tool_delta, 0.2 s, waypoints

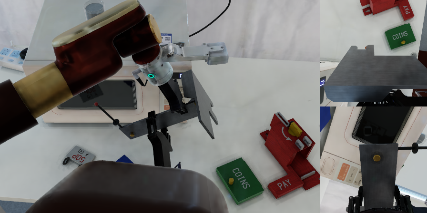R -5 765 571, -9 -4 99, -43 -90 -8, 61. L 57 718 577, 39 92 7, 9 4 -99, 5. Camera 939, 0 78 63, 100 0 0

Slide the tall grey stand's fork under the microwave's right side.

R500500500500500500459 L500500500500500500495
